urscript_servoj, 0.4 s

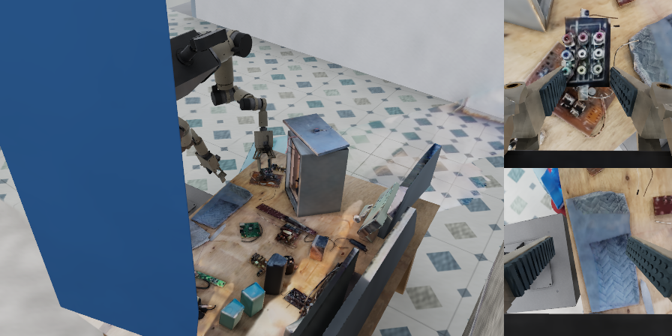R joints 24 105 124 89 25 -27 -103, 201 10 157, -2 44 -90, 98 -16 -9, 74. L joints 44 85 -58 -103 -13 74 -1, 280 277 82, 30 -37 -88, -55 -82 16, 47. Camera 1230 -1235 1304, -46 68 -56, 83 56 0
servoj([0.4102, 1.8288, 2.1675, 1.5509, 0.4384, -0.4701, -1.7950]) # right
rq_move(5) # right
servoj([0.7713, 1.4902, -1.0165, -1.8051, -0.2336, 1.2897, -0.0098]) # left
rq_move(96) # left

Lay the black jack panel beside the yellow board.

rq_move(0) # right
servoj([1.0525, 1.3853, -1.3097, -1.8724, -0.0099, 1.1208, -0.2328]) # left
rq_move(142) # left
